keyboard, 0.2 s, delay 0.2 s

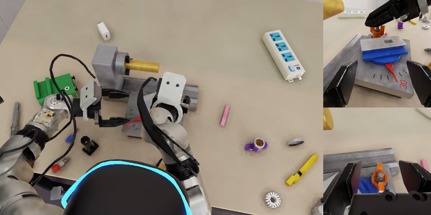R 37 596 347, 27 54 80, 95 -2 -30, 53. L -94 613 318, 97 21 11, 12 -2 -99, 70. Camera 710, 0 89 46, 100 0 0

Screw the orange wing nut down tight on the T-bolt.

R> d2 r1 s1 k3 q16 l1
